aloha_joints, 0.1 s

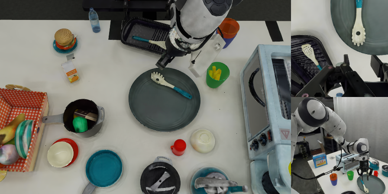R joints 37 28 -30 -112 2 124 133, 549 39 137, -21 -23 -95, 80 -59 -4, 43. Camera 1029 -25 826, -45 0 -89, 0 100 0
[0.641, 0.490, -0.525, -1.962, 0.041, 2.162, 2.323, 0.48]

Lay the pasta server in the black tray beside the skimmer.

[0.591, 0.557, -0.443, -1.936, 0.144, 2.353, 2.234, 0.46]
